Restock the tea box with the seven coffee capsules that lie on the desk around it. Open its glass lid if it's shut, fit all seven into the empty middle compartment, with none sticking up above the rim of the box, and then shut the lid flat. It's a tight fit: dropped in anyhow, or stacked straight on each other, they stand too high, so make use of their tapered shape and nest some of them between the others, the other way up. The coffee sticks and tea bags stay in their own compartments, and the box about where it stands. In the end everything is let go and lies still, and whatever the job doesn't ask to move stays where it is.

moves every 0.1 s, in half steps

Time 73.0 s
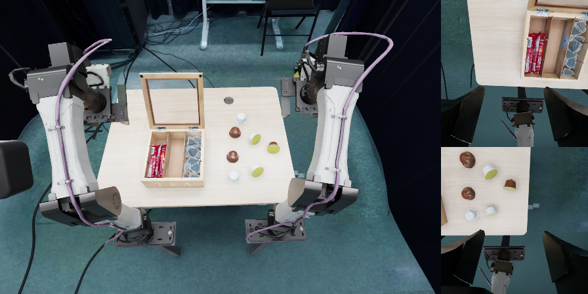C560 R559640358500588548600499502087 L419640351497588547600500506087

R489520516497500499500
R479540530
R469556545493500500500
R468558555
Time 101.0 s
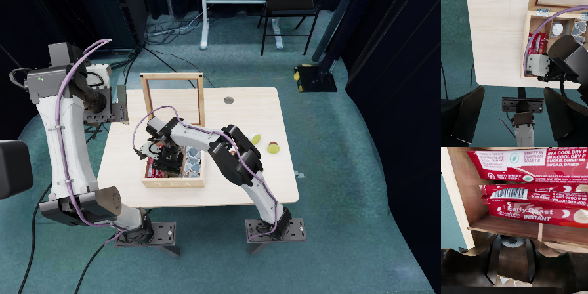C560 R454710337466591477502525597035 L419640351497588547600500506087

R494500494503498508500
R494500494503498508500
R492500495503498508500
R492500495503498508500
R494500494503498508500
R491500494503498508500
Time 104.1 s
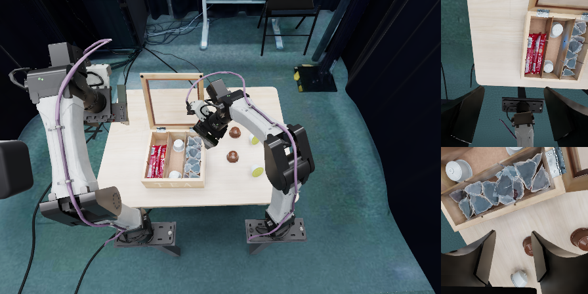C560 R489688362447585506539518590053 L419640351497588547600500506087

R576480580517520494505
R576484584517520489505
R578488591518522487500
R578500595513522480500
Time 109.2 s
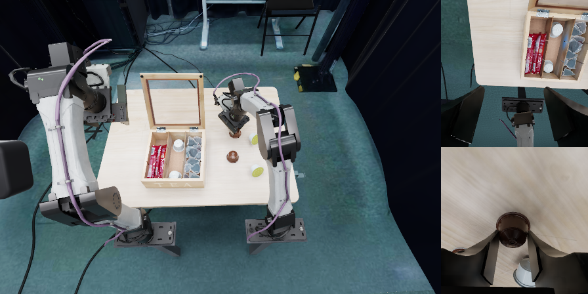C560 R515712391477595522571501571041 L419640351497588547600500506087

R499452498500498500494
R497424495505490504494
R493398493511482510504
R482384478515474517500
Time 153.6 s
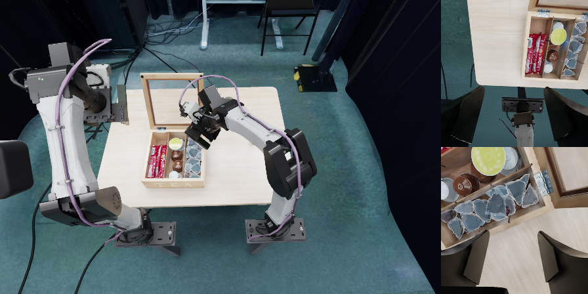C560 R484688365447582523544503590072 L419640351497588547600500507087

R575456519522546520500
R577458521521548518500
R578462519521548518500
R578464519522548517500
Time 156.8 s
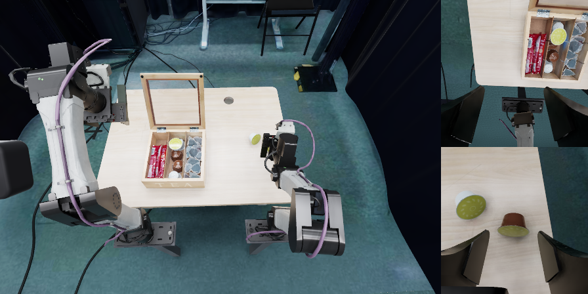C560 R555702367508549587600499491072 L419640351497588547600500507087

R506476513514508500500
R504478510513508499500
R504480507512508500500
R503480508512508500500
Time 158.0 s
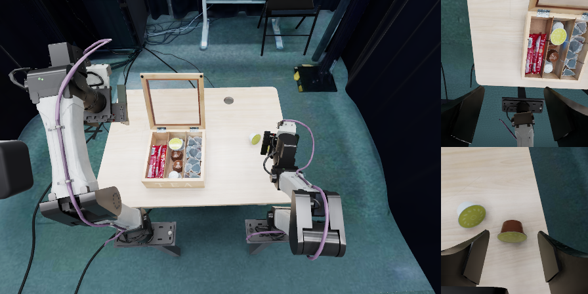C560 R556699368512543589599499487072 L419640351497588547600500507087

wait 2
R498516501509502499500 L489524505497500499500
R494530501518502498500 L476550510494500499500
R497542502516504499500 L467572516493500500500
R501532509514504500500 L464572522496504500500
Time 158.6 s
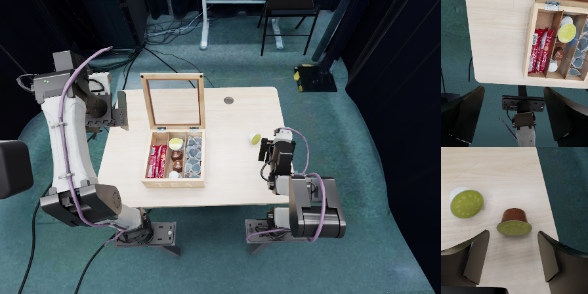C560 R555708366512543589599499487072 L416650351497592540600500509087

R504506521519504500500 L464566529500506500500
R504504521519502500500 L464564532503508501500
R501508513513502499500 L462568533500508500500
R502510511510502501500 L463574535497508499500
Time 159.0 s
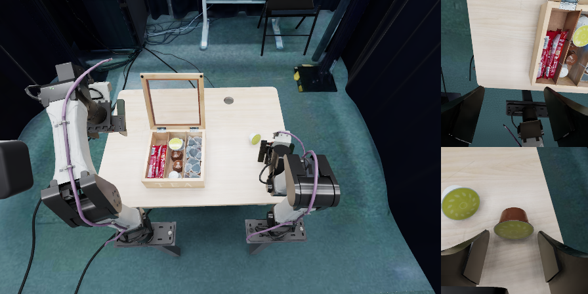C560 R555711367513539591599499486072 L410660353496593537600500509087

R502498511510502501500 L461578536497508499500
R503496508507500500500 L460582534497508499500
R502496503504500500494 L459580533497508499500
R503502501500500500494 L457576534497508499500
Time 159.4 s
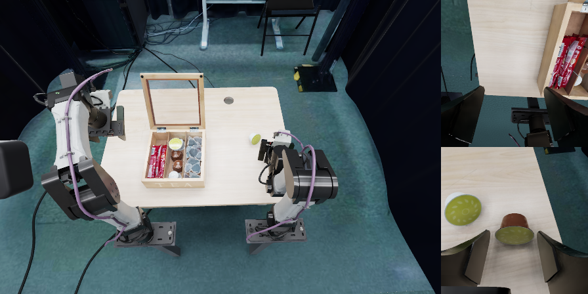C560 R555710369513535593599499486068 L404672356497594533600500508087

R503506498498500501487 L470554528499508498500
R501508497498500501487 L484532520501506497500
R501508497498500501487 L496514512503506498500
R501508497497500499487 L500508507503506498500
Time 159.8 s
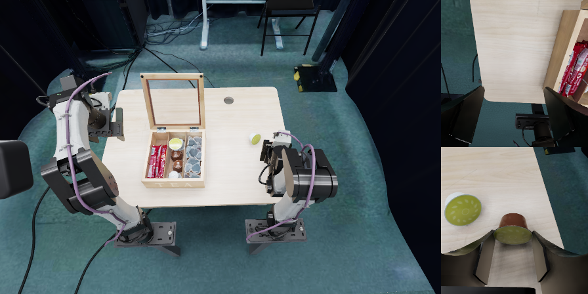C560 R555710369513535593599500486053 L401676358497594533600501507087

R501504497498500501487 L502510503
R501504497497500499487 L503510501
R499482498497500499494 L503508501
R498458497497500499494
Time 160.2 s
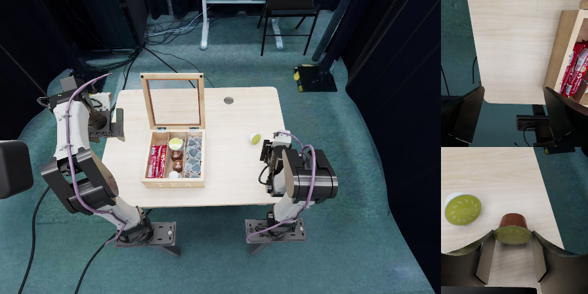C560 R555709369513535593599500486052 L401677359498594534600500505087

R487438494488486500494
R478430495479474501504
R454452486465460501500
R436484469452454499500
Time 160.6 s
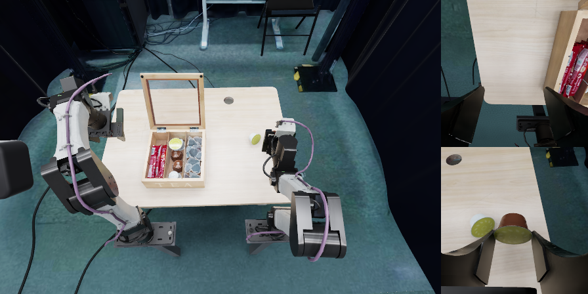C560 R552693371505533594600500495052 L401677359499594534600500505087

R418512455446448496500
R412512449446448493500
R404500452454444491500
R406488455460446489500
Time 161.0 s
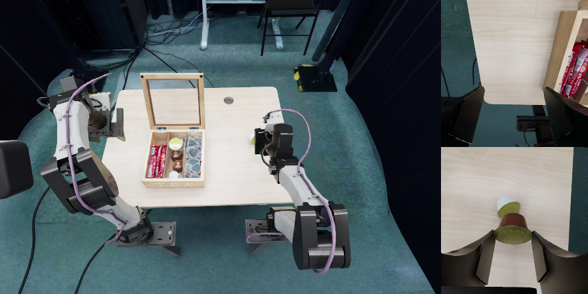C560 R540693367485553583598499518052 L401677359499594534600500505087

R410484455465448489500
R411484456467448488500
R413490455465448486500
R414496453464448485500
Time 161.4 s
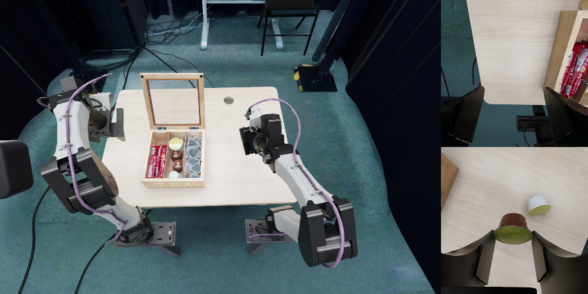C560 R526690364469565570591498541052 L401678359499594534600500505087

R415494451466448483500
R418492452467450481500
R419492454470450479500
R421492453472450478500
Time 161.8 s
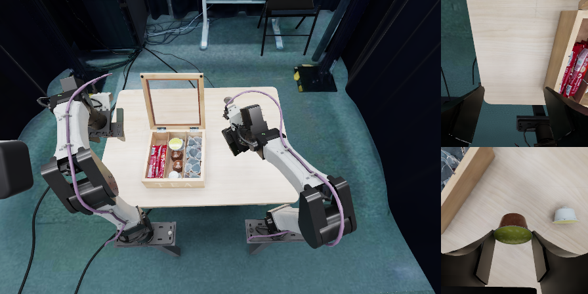C560 R512688360461576552578498562052 L401678359499594534600500505087

R424492451473450476500
R429492450472452475500
R429492450474452474500
R432494451475452471500
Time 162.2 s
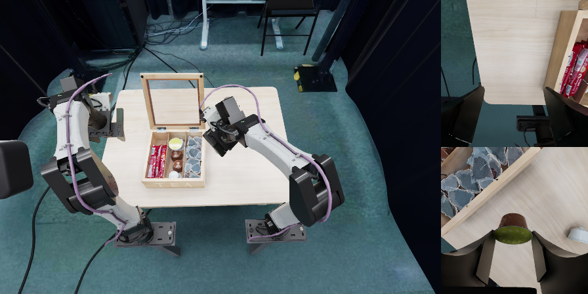C560 R497687357458584534561498579052 L401678359499594534600500505087

R435496449478452469500
R440496450480452468500
R445496450480452465500
R447496453482454464500
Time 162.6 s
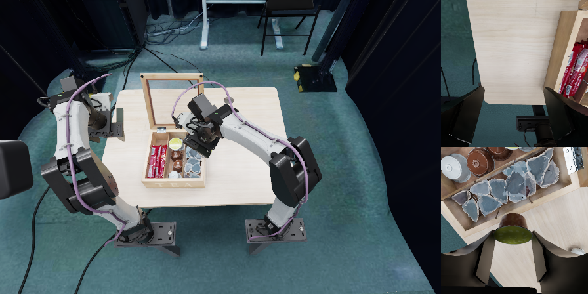C560 R483687352462591518540498592052 L401678359499594534600500505087

R450498454486454462500
R453500451486454459500
R458500451490452457500
R461500453491452456500
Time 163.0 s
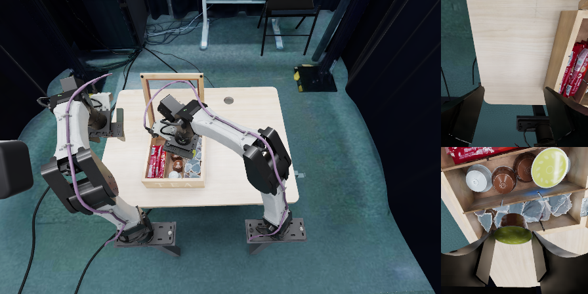C560 R468687349470595508517497598052 L401678359499594534600500505087

R470502455491456456500
R482502460492460458500
R496502463494466461500
R518498468493476467500
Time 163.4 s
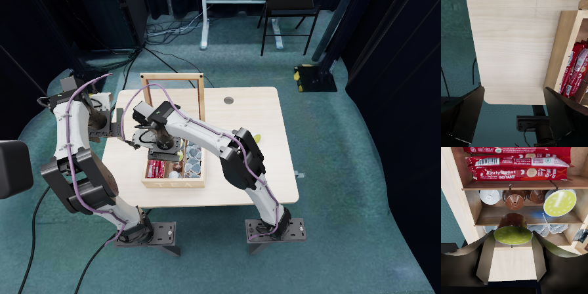C560 R457688346480598504499496600052 L401678359499594534600500505087

R521496470494480468500
R522496475495482470500
R515500474495480473500
R517504471495480473500
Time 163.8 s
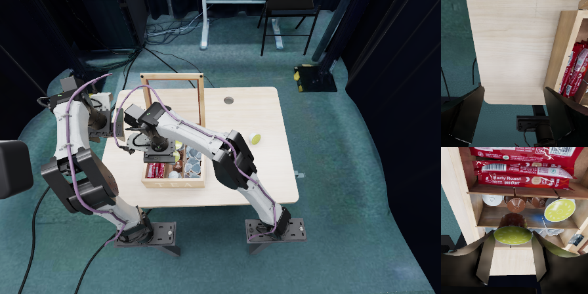C560 R455688345486599504492495600052 L401678359499594534600500505087

R519502474496482474500
R520500476496484474500
R517498478497484476500
R520500478495486477500
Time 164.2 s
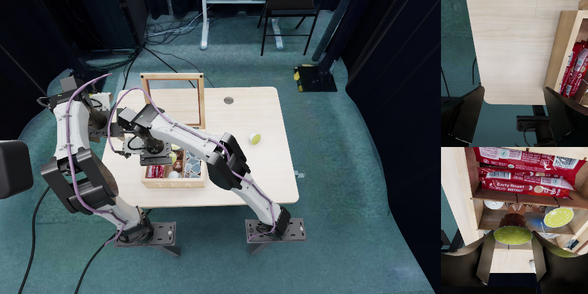C560 R452689344488599504486495599053 L401678359499594534600500505087

R526500477495488477500
R532498480493492478500
R535496480494492480500
R533496482496494482500
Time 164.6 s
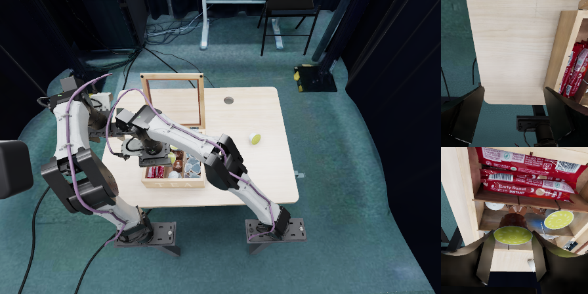C560 R451689343490599503484495599053 L401678359499594534600500505087

R533496482496494482500
R533496482494494483500
R529496482495494484500
R524498485494496487500
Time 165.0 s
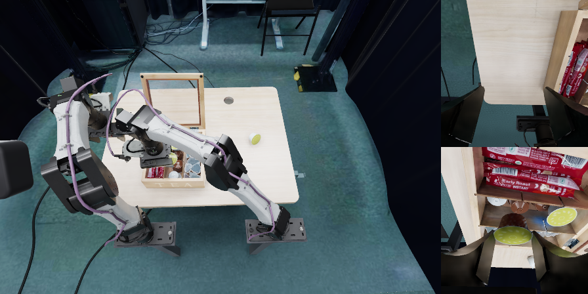C560 R453689342494600503482496598053 L401678359499594534600500505087

R519500488495498489500
R515502493497500492500
R510500496
R505500497
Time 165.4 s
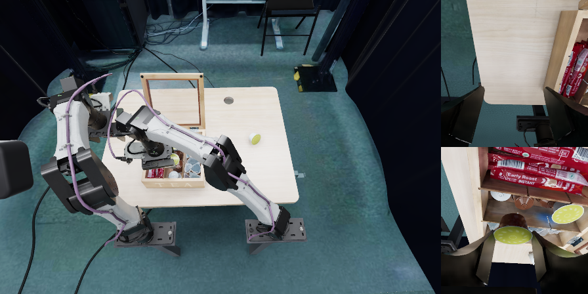C560 R455689341498600501481498598053 L401678359499594534600500505087

hold
hold
hold
R504516500503500493500
R506528499504502488500
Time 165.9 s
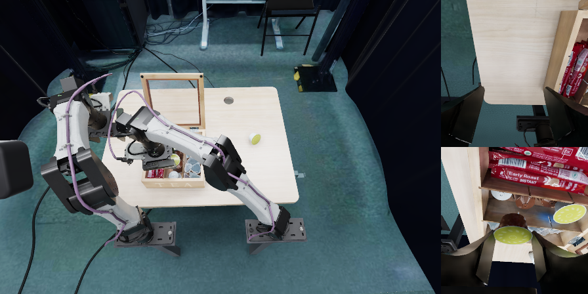C560 R456690341500600502481498598053 L401678359499594534600500505087

R503526501504502488500
R501530502502502492500
R502532503500504493500
R500526504500504496500
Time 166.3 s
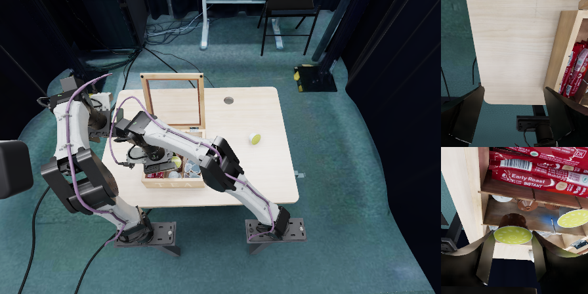C560 R457693340505600502479499598053 L401678359499594534600500505087

R496522505
R496526505501504497500
R496528505498504497500
R496530505498504497500
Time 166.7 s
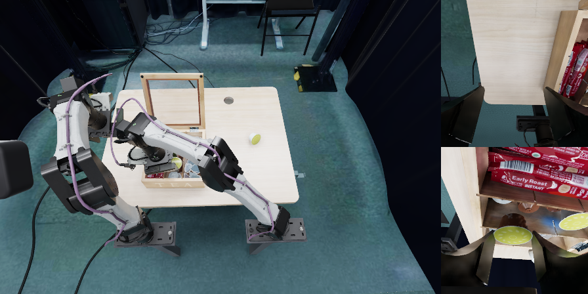C560 R457695340507600501479500598053 L401678359499594534600500505087

R495530503497504495500
R493520504
R493510504
R495502503
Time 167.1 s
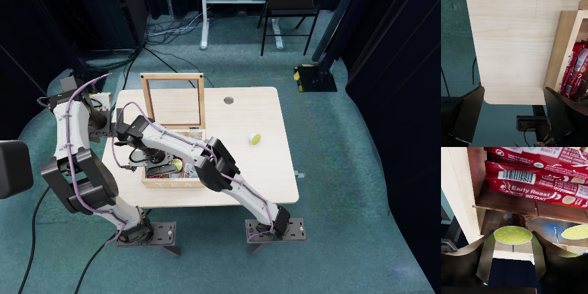C560 R457699340510600500479502598053 L401678359499594534600500505087

R495498503
R495498503
R495498503
hold
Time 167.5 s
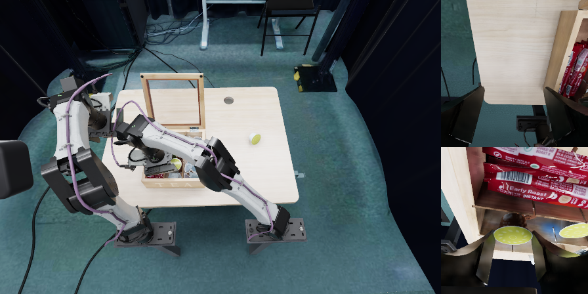C560 R456698341508600501480501598053 L401678359499594534600500505087

hold
R503504501
hold
hold
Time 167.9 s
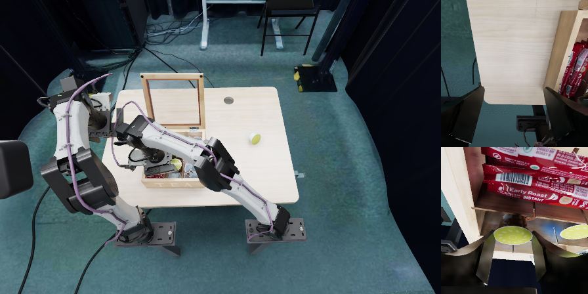C560 R456699341509600500481501598053 L401678359499594534600500505087

hold
R506504501501500497500
R508510502500500493500
R508516502500500493500
R507520503500500493500
R507516503
R504512502
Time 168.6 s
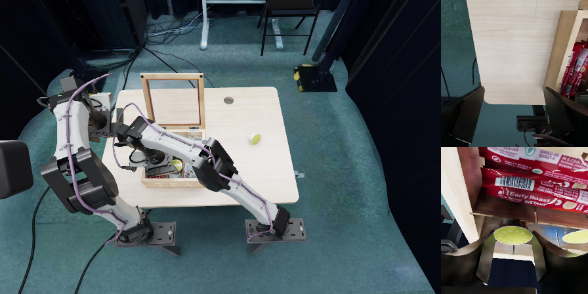C560 R457701341511599499481503598053 L401678359499594534600500505087

R504510502
R505510504
R505510504
R505510504
R505510504502500496520
R502508503502500499520
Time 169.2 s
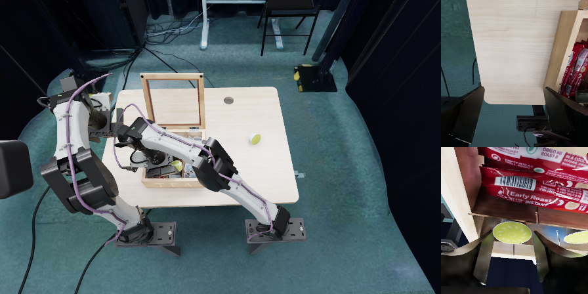C560 R457701341513599500481503598064 L401678359499594534600500505087

R499504503503500501515
R497504502
R493498504
R493494504
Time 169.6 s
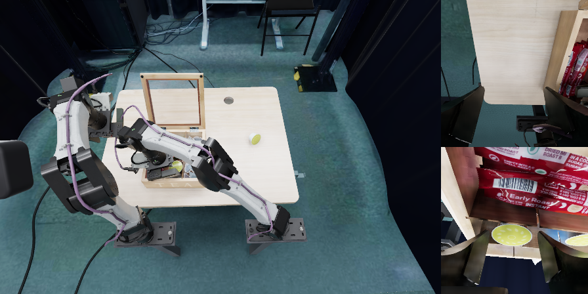C560 R458702341514599500481503598072 L401678359499594534600500505087

R495482503
R497470502
R496448500506500510500
R500428500511500517500
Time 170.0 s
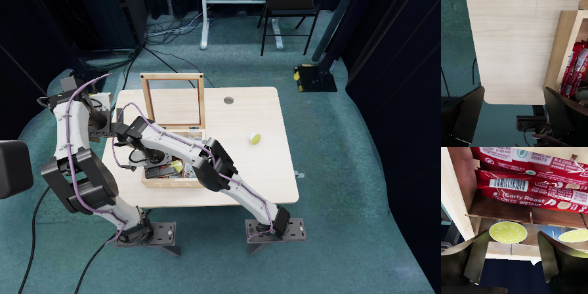C560 R457701342511599502481501598072 L401678359499594534600500505087

R520424502506510525500
R524410508504518540500
R526412519502526553500
R529428531500532557500
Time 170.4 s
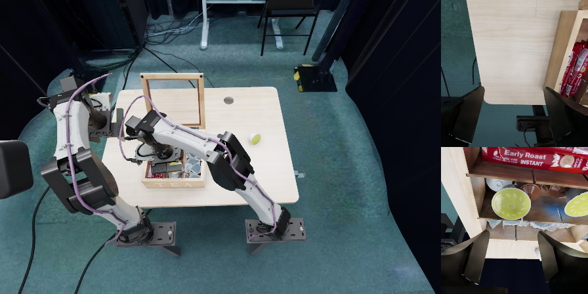C560 R465692342501600503490497599072 L401678359499594534600500505087

R526448531499532559500
R520458528500530561500
R514460526501528563500
R509454530505528565500
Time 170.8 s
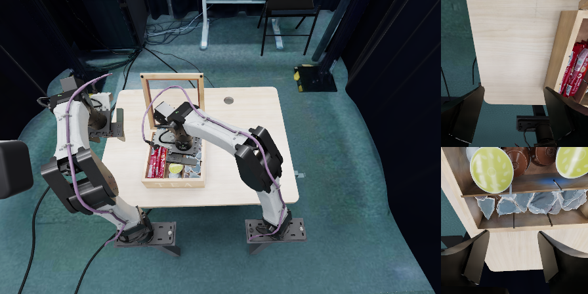C560 R475690346483598504509498600072 L401678359499594534600500505087

R508454532511528566500
R510454534513526565500
R509454537517526565500
R508450542520526566500
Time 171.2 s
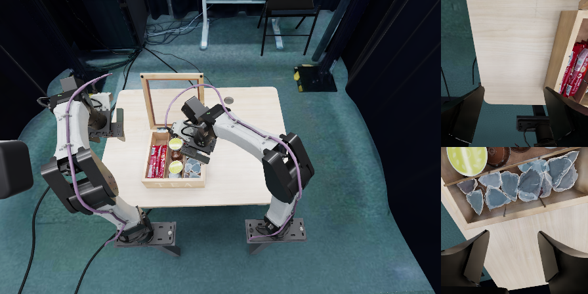C560 R485689350464592512527498596072 L401678359499594534600500505087

R509452541521526564500
R510448543523524563500
R510448546528524563500
R511446547531524561500
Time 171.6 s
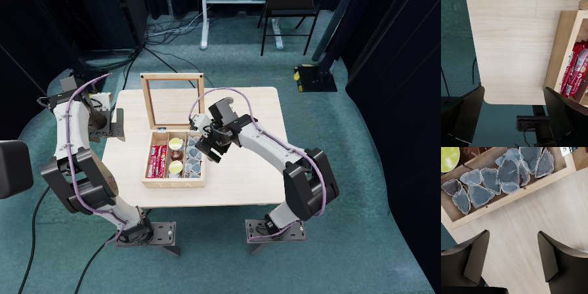C560 R493690353449582526545500589072 L401678359499594534600500505087

R514446548535522560500
R514442553539522558500
R515438554542522556500
R516436556544522555500
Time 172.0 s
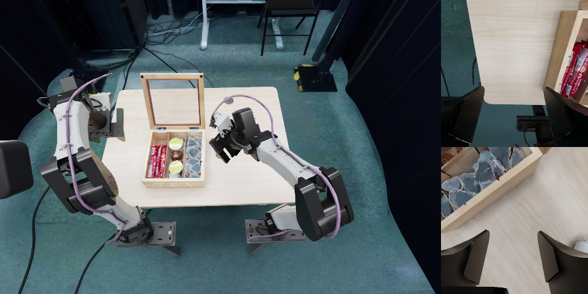C560 R502691357441568543560501580072 L401678359499594534600500505087

R521434556548522555500
R523434556552522553500
R523430556554522549500
R524426558557520547500
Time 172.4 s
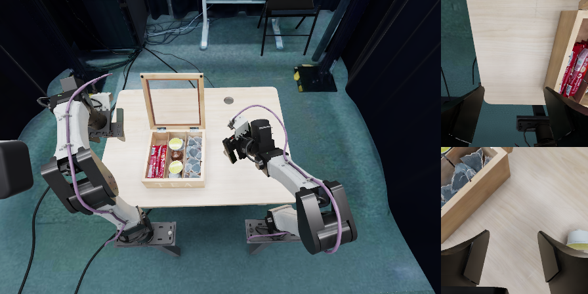C560 R510694362441552562574504568072 L401678359499594534600500505087

R531422561561520542500
R538422561563520541500
R544426562554510530500
R549436559544500522500
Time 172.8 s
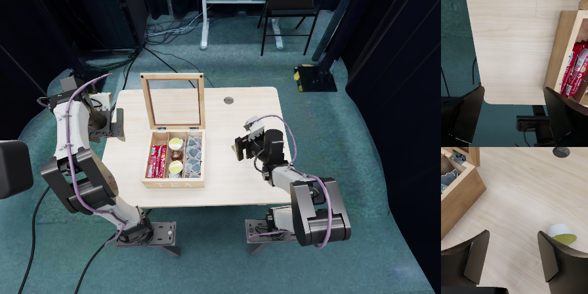C560 R520695368446534577583506555072 L401678359499594534600500505087

R549444556539492513500
R546458547533486508500
R520456532531482504500
R516456533532482501500
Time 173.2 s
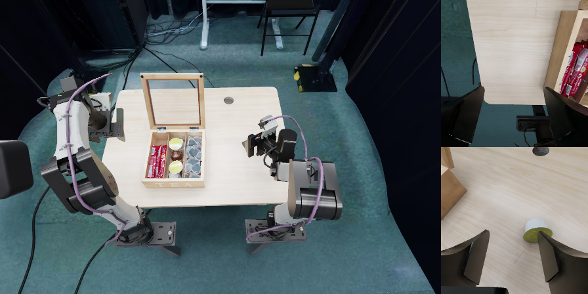C560 R530698373447530579584510553072 L401678359499594534600500505087

R513454536534482498500
R524464539531486497500
R514460534530486495500
R507458531532484494500
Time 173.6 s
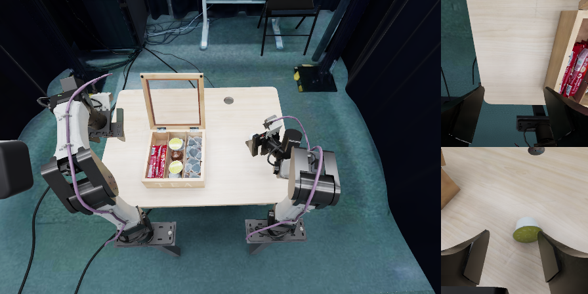C560 R534700375446528579584511554072 L401678359499594534600500505087

R505458527532486494500
R508466528529488494500
R507466526527488495500
R507464526527488495500
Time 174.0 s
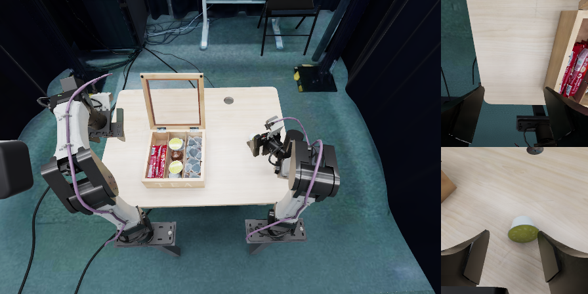C560 R535702376445527579583510555072 L401678359499594534600500505087

R507462526527488495500
R507464526527488495500
R506464525526488493500
R503462524526488493500
